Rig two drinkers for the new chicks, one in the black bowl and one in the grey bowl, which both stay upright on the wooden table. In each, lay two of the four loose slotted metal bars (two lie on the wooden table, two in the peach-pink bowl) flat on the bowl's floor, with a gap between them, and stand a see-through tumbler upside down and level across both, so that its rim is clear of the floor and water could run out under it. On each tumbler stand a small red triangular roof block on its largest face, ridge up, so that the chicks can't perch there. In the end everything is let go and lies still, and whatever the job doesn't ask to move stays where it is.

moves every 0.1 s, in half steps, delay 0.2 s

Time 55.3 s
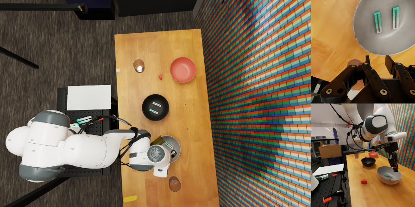C583 R524782198519593470584500554047e421655239

R575486403444586483531
R579490406443578487522
R578494410444570491513
R570500427455554493500
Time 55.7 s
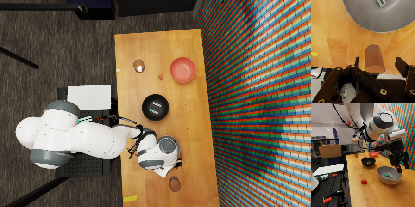C583 R527780186504585447599503513084e428662248

R564504443464540495500
R554504462474522494500
R543500475480512495500
R535494483486506495500
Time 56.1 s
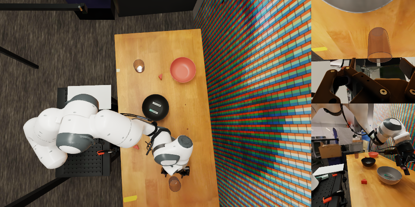C583 R532781178490576436599504489088e438674254

R529492491488502495500
R528490495490502494500
R526492496492502494500
R522494497493500496500
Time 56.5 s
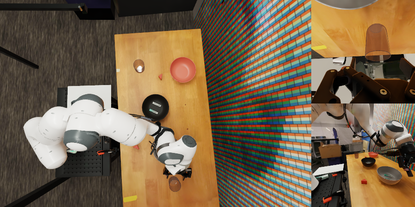C583 R534781176489574434599503487088e441678255

R514498499493500498500
R508500498
hold
hold
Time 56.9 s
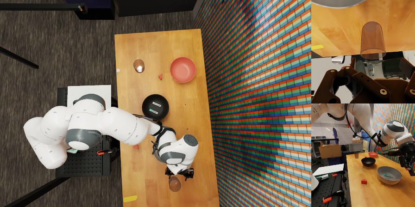C583 R537781175490572432599500486088e442679256

R497496503
R497496503
R497498503
R497500503
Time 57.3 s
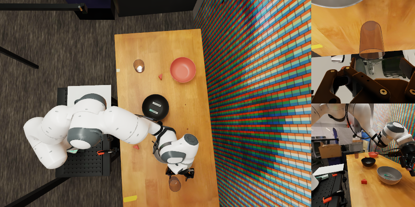C583 R537780175490571431599500486088e442680257

R496500501
R496500501
R496500501
R496500501
R496510493
R498520484
R497538470
R497556457
R501568448
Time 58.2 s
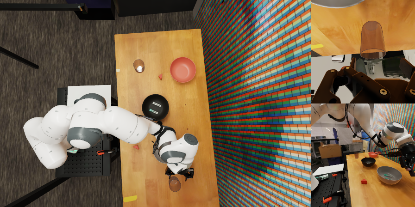C583 R536781174489571431599501485088e443681256

R503576448
R507574455
R509570461505498497500
R509560471505498497500
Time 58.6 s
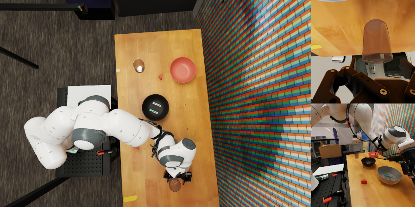C583 R534789167488570430599502485088e445684255

R509552477505498497500
R510544483505498495500
R512538489505498495500
R513530493505498495500
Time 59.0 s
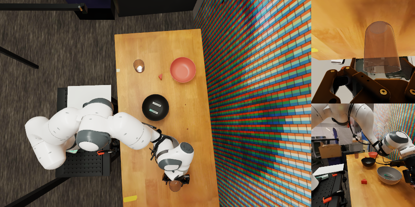C583 R533795163488570430599502486088e448688253

R512526497505498497500
R512522499505498497500
R512520499505500497500
R512518499505500497500
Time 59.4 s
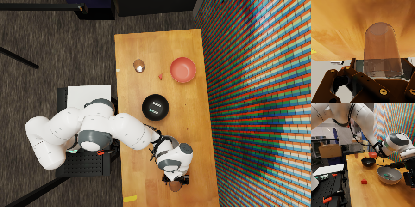C583 R532796162489570429599502486088e449689253

R512518499505500497500
R512516499505498497500
R512510497
R508506498
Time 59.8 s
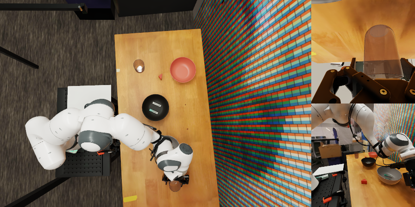C583 R533798162489571431599501486088e449689252

R506502499
hold
hold
hold
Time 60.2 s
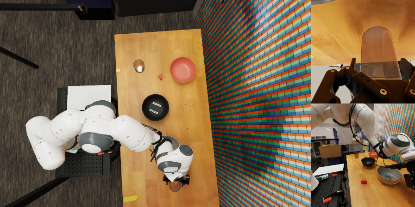C583 R534799162490572431599500486088e449690251

hold
hold
hold
hold
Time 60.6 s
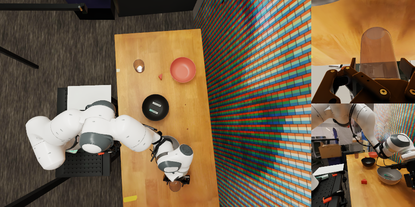C583 R534799162490572431599500486088e449690251

hold
hold
R498498500500500500460
R498498500500500500460
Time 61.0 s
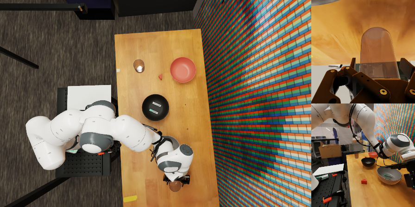C583 R534799162490572431599501487088e449690251

R498498500500500500460
R498498500500502500460
R498498500500502500460
R498498500500500500460
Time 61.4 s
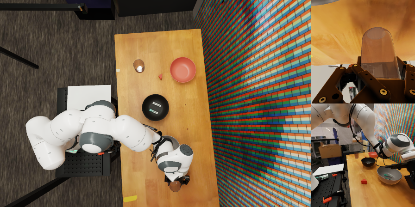C583 R534799162490572431599501487068e449690251

R498478500500500500460
R498458500
R502422526512500499490
R505388554526500498490
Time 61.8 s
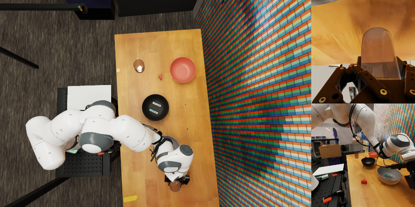C583 R534798161490572431599500487068e449688251

R511384600548498494490
R514392637564498492490
R514424663579496493490
R512450672585496493490
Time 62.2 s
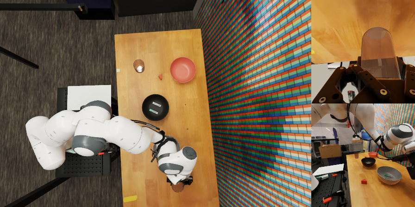C583 R538785170493582443599500487068e444680248

R516474669585494493490
R518488662582494492490
R522502660581494494490
R522512660581496494490
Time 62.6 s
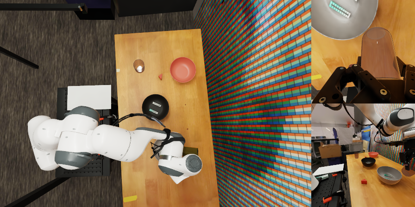C583 R542780196499598483599500490068e438670240

R523524657580496496490
R525532655578496497490
R528544645574496498490
R533558638569496497490
